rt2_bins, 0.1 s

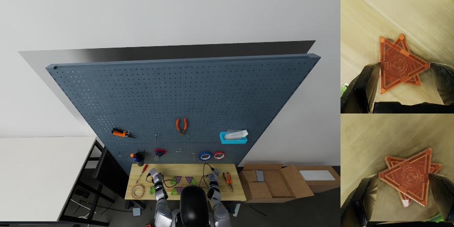R 315 -233 19, 30 -26 -92, -66 -75 0, 59. L 312 260 21, 30 26 -92, 64 -77 -1, 59. Camera -51 79 1237, 69 5 -73, 3 -100 -4

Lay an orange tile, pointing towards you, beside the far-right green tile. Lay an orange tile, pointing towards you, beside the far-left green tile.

0 130 128 132 128 127 129 92 129 127 131 127 129 126 91
